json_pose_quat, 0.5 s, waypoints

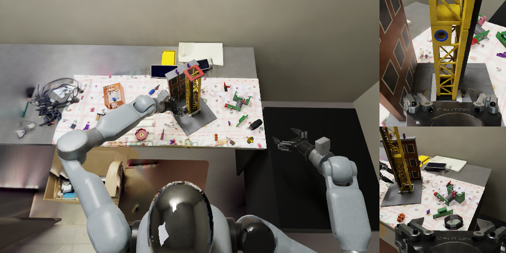R 417 -435 246, 75 34 -57, 40 -92 -2, 101. L 652 -3 88, 37 -60 -71, -85 -52 -1, 78. Camera -1 -19 1221, 43 -1 -90, -2 -100 0
{"right": {"position": [0.417, -0.435, 0.246], "rotation": [0.104, -0.869, -0.175, -0.452], "gripper": 0.101}, "left": {"position": [0.652, -0.003, 0.088], "rotation": [0.185, 0.805, -0.452, 0.336], "gripper": 0.078}}

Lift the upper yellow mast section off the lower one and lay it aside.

{"left": {"position": [0.646, 0.001, 0.226], "rotation": [0.309, 0.676, -0.379, 0.551]}}
